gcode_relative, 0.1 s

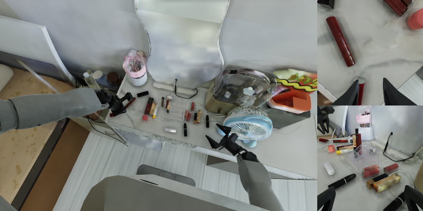R 429 -158 95, 49 87 -6, 87 -49 0, 89. L 425 362 78, 20 -22 -95, -72 -69 1, 32. Base. Head 15 66. Camera 142 72 931, 39 10 -92, 26 -96 0

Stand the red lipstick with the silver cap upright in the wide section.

T1 G91 G1 X0.0 Y0.0 Z0.0 A0.0 B0.0 C0.0 S89.1
T2 G91 G1 X-2.9 Y5.1 Z-1.7 A2.8 B2.6 C-1.2 S33.1
